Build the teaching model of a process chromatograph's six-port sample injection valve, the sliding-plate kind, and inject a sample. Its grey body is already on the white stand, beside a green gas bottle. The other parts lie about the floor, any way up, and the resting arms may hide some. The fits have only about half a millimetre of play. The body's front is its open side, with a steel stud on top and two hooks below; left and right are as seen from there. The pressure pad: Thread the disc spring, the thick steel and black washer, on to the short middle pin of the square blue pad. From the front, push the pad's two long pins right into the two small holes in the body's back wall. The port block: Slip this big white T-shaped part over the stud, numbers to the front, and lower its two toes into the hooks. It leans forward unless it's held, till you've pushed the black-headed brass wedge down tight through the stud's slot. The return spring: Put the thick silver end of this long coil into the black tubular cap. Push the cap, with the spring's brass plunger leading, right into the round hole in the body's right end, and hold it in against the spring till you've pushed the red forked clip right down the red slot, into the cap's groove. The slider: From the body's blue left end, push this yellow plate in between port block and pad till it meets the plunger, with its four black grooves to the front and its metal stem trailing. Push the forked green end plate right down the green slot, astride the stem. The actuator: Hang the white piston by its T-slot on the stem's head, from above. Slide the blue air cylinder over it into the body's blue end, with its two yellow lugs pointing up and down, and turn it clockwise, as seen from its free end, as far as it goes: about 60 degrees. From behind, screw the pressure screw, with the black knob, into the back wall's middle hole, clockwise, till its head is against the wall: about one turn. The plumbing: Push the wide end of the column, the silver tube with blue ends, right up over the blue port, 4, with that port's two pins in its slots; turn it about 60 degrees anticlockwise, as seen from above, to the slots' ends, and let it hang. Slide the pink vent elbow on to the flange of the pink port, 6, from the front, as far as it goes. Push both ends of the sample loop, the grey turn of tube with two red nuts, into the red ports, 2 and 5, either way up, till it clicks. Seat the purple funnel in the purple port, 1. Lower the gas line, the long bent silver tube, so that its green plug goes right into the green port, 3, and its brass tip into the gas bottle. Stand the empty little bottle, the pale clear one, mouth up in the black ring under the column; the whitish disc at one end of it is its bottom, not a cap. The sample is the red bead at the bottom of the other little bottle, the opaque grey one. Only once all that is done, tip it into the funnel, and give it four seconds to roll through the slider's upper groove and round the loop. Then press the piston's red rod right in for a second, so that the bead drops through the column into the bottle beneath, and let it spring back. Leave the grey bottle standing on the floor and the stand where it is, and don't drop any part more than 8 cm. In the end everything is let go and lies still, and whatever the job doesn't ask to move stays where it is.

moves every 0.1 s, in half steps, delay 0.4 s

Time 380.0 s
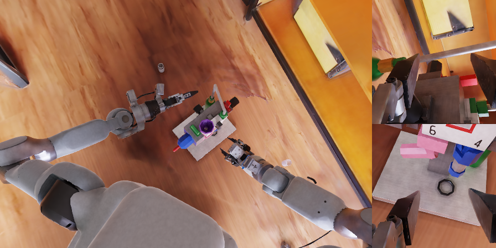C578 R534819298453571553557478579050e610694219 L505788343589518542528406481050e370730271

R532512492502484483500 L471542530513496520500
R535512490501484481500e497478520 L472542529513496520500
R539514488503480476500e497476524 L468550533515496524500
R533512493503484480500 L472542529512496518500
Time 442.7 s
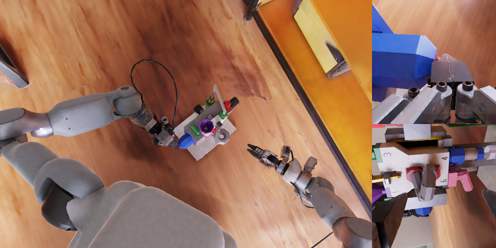C578 R554806293419517555514598490075e605713212 L490806290557570456431512428000e370718289

L489494497
L487496493
L486496492
L485496490
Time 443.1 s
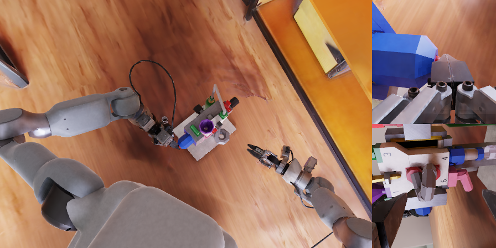C578 R554806293419517555514598490075e605713212 L489806290559569458433513427000e369716288

L483496489
L483496489
L482496487
L469482494
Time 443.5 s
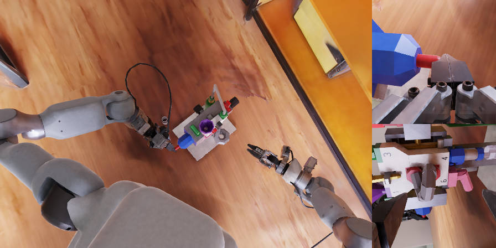C578 R554806293419517555514598490075e605713212 L486806287560569459433514427000e366713287

L457466505
L452458517
L453454519
L454452520502500499540
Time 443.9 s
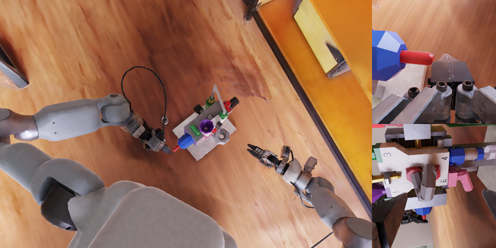C578 R554806293419517555514598490075e605713212 L482805285560569459434515427000e363707287

L452454521502500499540
L471474509501502502540
L492492502501502502532
L503496496499500498520
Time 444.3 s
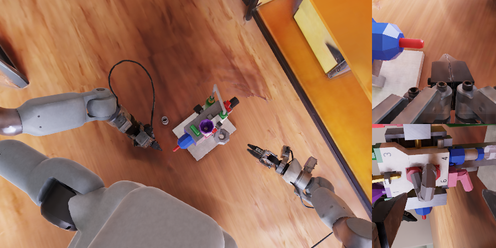C578 R554806293419517555514598490075e605713212 L472796289561569460434515427004e359693288

L502498499499500498510
hold
hold
hold
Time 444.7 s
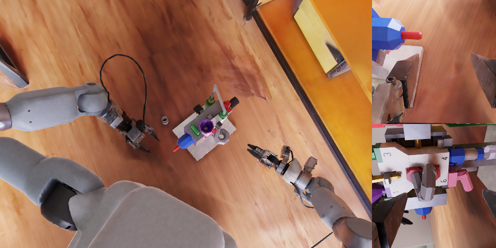C578 R554806293419517555514598490075e605713212 L467792291560569460433515427054e358684289

hold
hold
hold
hold
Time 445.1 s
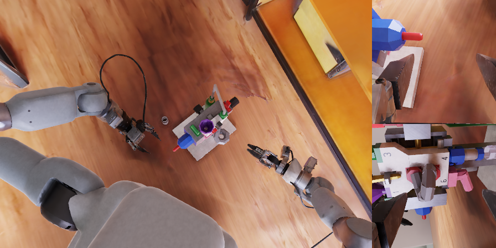C578 R554806293419517555514598490075e605713212 L467792291560569460433515427060e358684289

hold
hold
hold
hold
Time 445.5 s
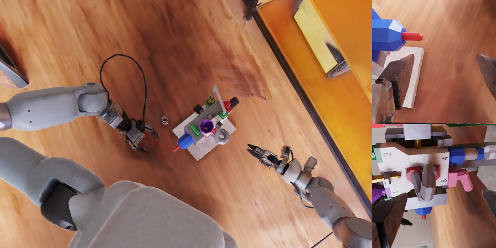C578 R554806293419517555514598490075e605713212 L467791291560569459433515427060e358684289

hold
hold
hold
hold
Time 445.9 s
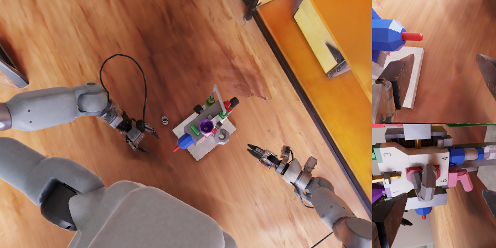C578 R554806293419517555514598490075e605713212 L467791291560569459433515427060e358684289

done
